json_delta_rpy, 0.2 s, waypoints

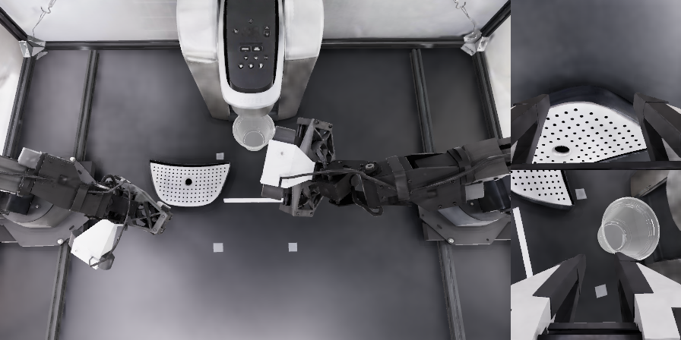R 36 -44 220, 40 57 -72, 91 -20 35, 21. L -16 225 65, 13 -8 -99, 52 85 0, 61. Camera -150 -6 785, 28 1 -96, 0 -100 -1

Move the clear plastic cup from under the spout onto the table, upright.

{"right": {"position": {"x": 3.1, "y": 18.8, "z": -62.8}, "rotation": {"roll": -0.9, "pitch": -8.7, "yaw": 4.6}, "grip": 0.36}, "left": {"rotation": {"roll": -0.1, "pitch": 0.0, "yaw": 0.0}}}
